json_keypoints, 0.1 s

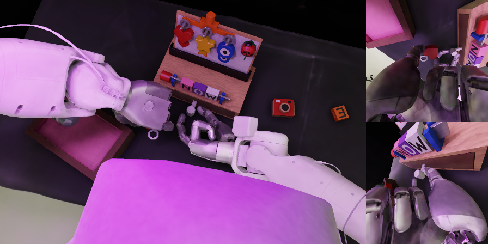R 415 52 41, 81 57 -17, 57 -82 1, 34, tips -50 -74 199, -46 -116 198, -26 -77 97, -6 -78 92, 12 -86 82. L 363 135 92, 18 4 -98, 22 -98 0, 41, tips -49 72 196, -49 126 197, -27 81 95, -5 83 90, 13 89 80. Camera 174 24 794, 27 6 -96, 21 -98 0
{"right": {"points": [318.3, -15.6, 61.3, 399.6, 74.3, 40.5, 430.7, 30.1, 40.9], "thumb": [-50.0, -73.6, 199.4], "index": [-46.2, -115.8, 198.0], "middle": [-26.2, -77.0, 96.6], "ring": [-6.3, -78.4, 91.7], "little": [12.2, -85.6, 82.5]}, "left": {"points": [341.4, 130.5, 210.3, 369.3, 105.7, 92.3, 356.1, 165.0, 92.3], "thumb": [-49.5, 72.2, 196.2], "index": [-48.6, 126.4, 197.1], "middle": [-27.0, 80.9, 94.5], "ring": [-5.3, 82.9, 90.2], "little": [12.6, 89.0, 79.6]}}

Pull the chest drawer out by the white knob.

{"right": {"points": [321.3, -13.7, 61.1, 402.0, 77.1, 40.5, 434.3, 31.1, 40.8], "thumb": [-49.9, -73.7, 199.3], "index": [-46.1, -115.6, 198.0]}, "left": {"points": [341.3, 130.6, 210.3, 364.9, 125.6, 92.3, 360.5, 145.1, 92.3], "middle": [-27.1, 80.9, 94.4]}}
